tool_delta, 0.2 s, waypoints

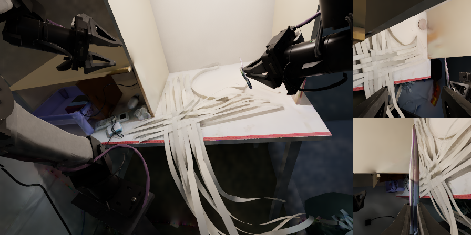R 115 211 368, -61 40 69, 41 90 -16, 7. L -194 132 453, 71 57 42, 66 -74 -10, 54. Camera 422, -15 63 76, 97 23 0

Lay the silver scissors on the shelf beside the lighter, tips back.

R510438505525503508493 L486536527480501488501
